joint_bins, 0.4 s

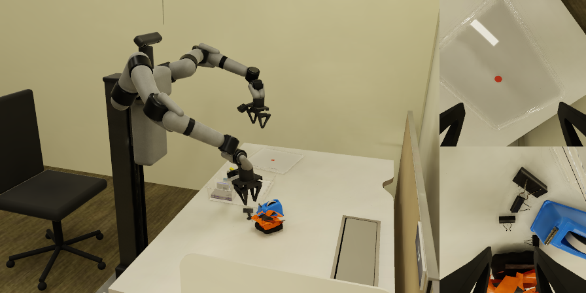R joints -57 38 -72 -73 -36 -18 -53, 506 -177 76, 15 0 -99, 59 80 9, 41. L joints -18 97 -19 -110 -16 -41 -64, 362 413 196, 0 0 -100, -71 70 0, 89. Camera 943 -1638 850, -34 88 -34, 93 36 0

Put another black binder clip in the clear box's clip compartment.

131 126 129 131 125 128 131 114 128 128 128 128 128 128 128 253
